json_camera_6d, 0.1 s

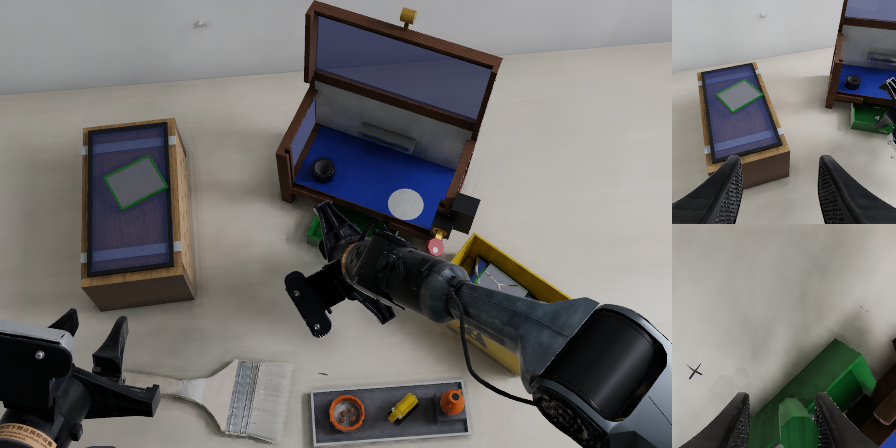R 8 48 993, -20 1 98, -49 -87 -9, 35. L -223 96 700, 14 -57 81, 99 16 -5, 42. Camera 950, 0 -45 -89
{"right": {"position": [0.008, 0.048, 0.993], "rotation": [-0.849, 0.499, -0.175, -0.491, -0.867, -0.089], "gripper": 0.035}, "left": {"position": [-0.223, 0.096, 0.700], "rotation": [0.096, -0.805, -0.586, 0.986, 0.157, -0.053], "gripper": 0.042}}

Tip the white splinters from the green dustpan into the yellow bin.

{"right": {"position": [0.005, 0.043, 0.993], "rotation": [-0.856, 0.483, -0.185, -0.472, -0.876, -0.102], "gripper": 0.036}, "left": {"position": [-0.223, 0.096, 0.700], "rotation": [0.097, -0.805, -0.586, 0.986, 0.158, -0.054], "gripper": 0.042}}
